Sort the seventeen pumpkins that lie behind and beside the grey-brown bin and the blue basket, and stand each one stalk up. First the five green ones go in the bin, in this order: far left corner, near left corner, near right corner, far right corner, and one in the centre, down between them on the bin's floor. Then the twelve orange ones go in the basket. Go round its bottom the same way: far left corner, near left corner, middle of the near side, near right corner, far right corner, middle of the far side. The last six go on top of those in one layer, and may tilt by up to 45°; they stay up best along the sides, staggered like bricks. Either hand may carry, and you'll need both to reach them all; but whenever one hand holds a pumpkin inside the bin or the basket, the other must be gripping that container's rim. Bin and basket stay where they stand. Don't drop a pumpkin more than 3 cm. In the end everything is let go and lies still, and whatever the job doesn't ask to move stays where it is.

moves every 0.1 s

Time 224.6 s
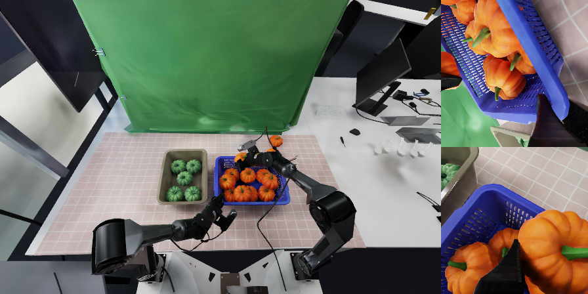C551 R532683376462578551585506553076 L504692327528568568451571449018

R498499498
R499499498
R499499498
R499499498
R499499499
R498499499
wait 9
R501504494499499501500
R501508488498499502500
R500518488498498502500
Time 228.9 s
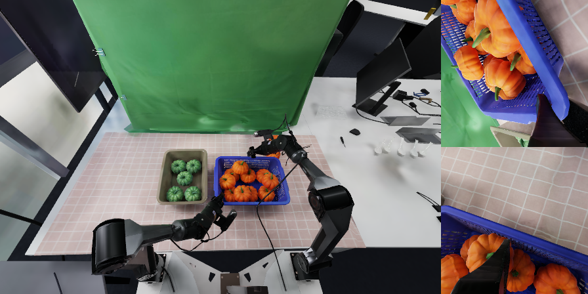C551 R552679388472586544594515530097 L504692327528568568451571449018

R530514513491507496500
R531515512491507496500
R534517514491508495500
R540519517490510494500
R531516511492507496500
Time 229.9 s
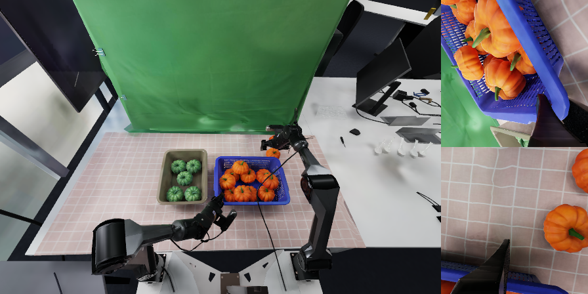C551 R574688400489593535599509508097 L504692327528568568451571449018

R518514502494505497500
R515514501494504497500
R514513500495503498500
R514513499495503498500
R514513499495503498500
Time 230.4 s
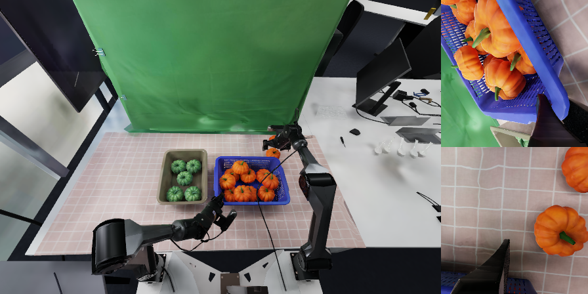C551 R577691402492594532600507504097 L504692327528568568451571449018

R513512499495503498500
R513512499495503498500
R511510498496502498500
R509509497496502499500
R507507496496501499500
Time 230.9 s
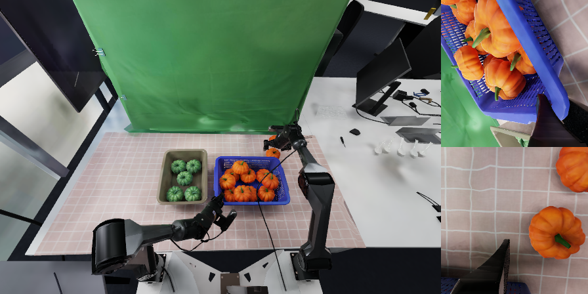C551 R579693403494595531600506502097 L504692327528568568451571449018

R507507497496501499500
R507506496496501499500
R507506496497501499500
R507506496497501499500
R507507496497501499500
R507506496497501499500
R507506496497501499500
R506506496497501499500
R507506496497501499500
R507506496497501499500
R506506496497501499500
R511512498496501498500
R516518500495502497500
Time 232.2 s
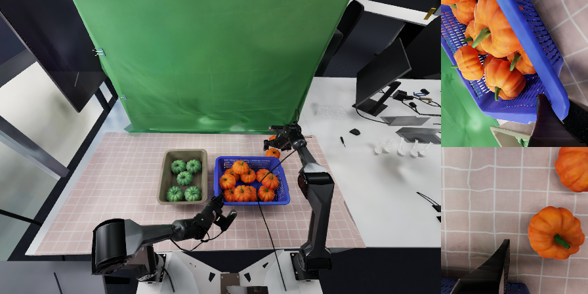C551 R580694403495595531600505501097 L504692327528568568451571449018

R517529501494502497500
R516538500493502496500
R512538499494502497500
R509535501496502498500
R507527501
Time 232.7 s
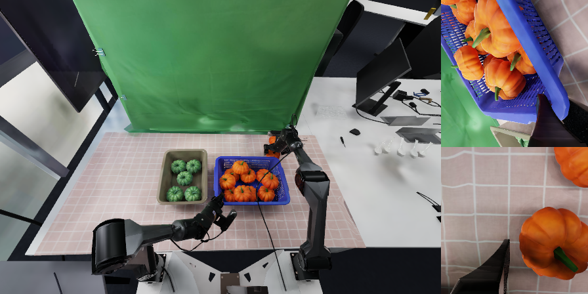C551 R583705404498597526600502499097 L504692327528568568451571449018

R506522500
R506516498498500499495
R506511498498500499495
R505509498498500499490
R505508497498501499490
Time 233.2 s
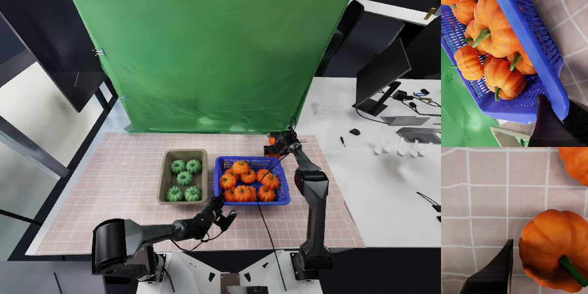C551 R583708404498597526600502499090 L504692327528568568451571449018

R505508497498501499490
R505508497498500499490
R505507498498500499490
R505507498498500499490
R505506497498500499490
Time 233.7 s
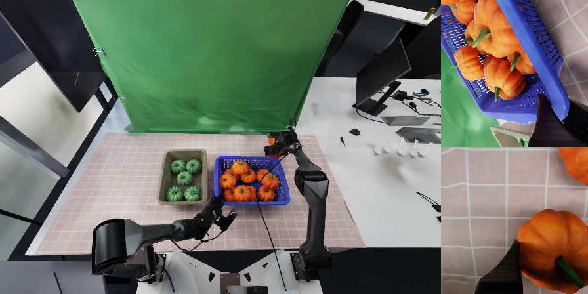C551 R583708404498597526600502499075 L504692327528568568451571449018

R505506497498500499490
R505507498498500499490
R505507498498500499495
R505506497498500499495
R505500497499501500495
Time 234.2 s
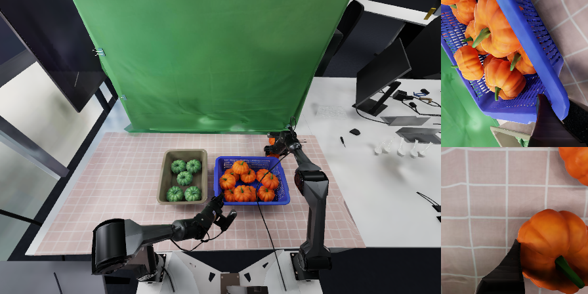C551 R583708404498597526600502499074 L504692327528568568451571449018

R505493497499502500505
R505480496500504500500
R504468496501505501500
R500452494502507502500
R497443492503508502500
R490444482502510502500
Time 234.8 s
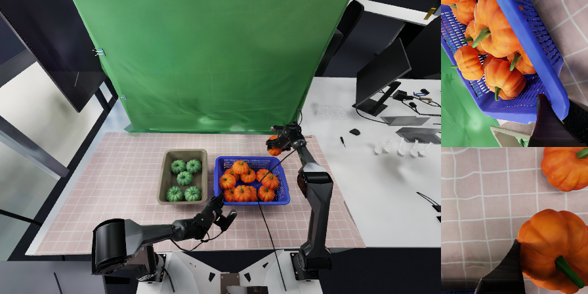C551 R582692404498595531599505490074 L504692327528568568451571449018

R483450473501511503500
R481466465498511502500
R481482459496510502500
R483492458494509501500
R486498458494508501500
